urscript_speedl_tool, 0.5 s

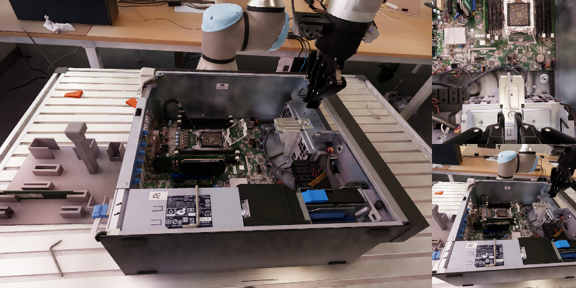R 232 302 433, 0 100 0, -4 0 100, 16. Camera 484, 5 73 69, 100 -7 0

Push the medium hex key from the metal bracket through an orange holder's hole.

speedl(in_tool([0.010, -0.001, 0.024, 0.00, 0.00, 0.01]), a=5)
rq_move(211)
